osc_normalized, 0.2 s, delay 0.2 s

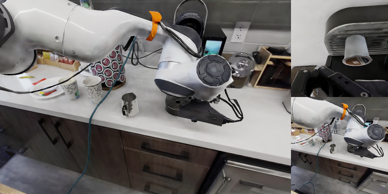R 595 -641 86, 67 -2 -74, 4 100 0, 88. Camera 65 -581 476, 76 25 -61, 30 -95 -2

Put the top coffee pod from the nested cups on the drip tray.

[-0.129, 0.005, 0.087, 0.000, 0.000, 0.000, -1.00]
